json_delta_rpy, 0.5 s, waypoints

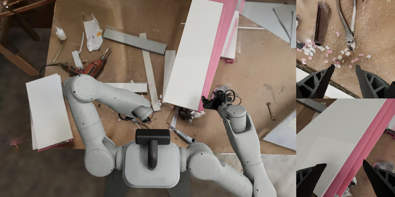R 345 -311 264, 66 21 -72, 31 -95 0, 68. L 272 103 121, 17 20 -96, -69 72 3, 42. Camera -20 15 1306, 31 0 -95, 3 -100 0

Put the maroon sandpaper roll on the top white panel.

{"right": {"grip": 0.82}, "left": {"position": {"x": -34.2, "y": -92.9, "z": -24.0}, "rotation": {"roll": -3.5, "pitch": 1.4, "yaw": -19.5}, "grip": 0.61}}
